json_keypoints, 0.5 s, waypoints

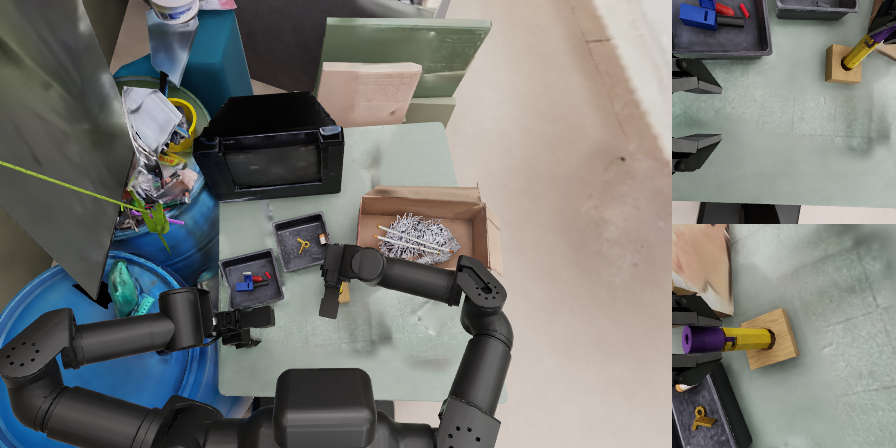R 424 -31 107, 18 -6 -98, 17 98 -3, 26. L 250 191 132, 6 -33 -94, -99 -17 -1, 41. Camera 76 -7 1314, 38 -1 -92, 2 -100 2
{"right": {"points": [401.8, -24.2, 224.4, 420.0, -54.1, 107.4, 427.9, -8.9, 106.1]}, "left": {"points": [242.8, 230.1, 245.4, 220.2, 185.6, 132.1, 280.4, 196.0, 132.4]}}

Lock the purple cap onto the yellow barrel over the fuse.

{"right": {"points": [343.2, -14.6, 208.3, 396.5, -36.9, 102.7, 400.1, -17.2, 102.2]}, "left": {"points": [243.0, 230.1, 245.5, 219.7, 185.5, 132.1, 281.0, 196.2, 132.4]}}
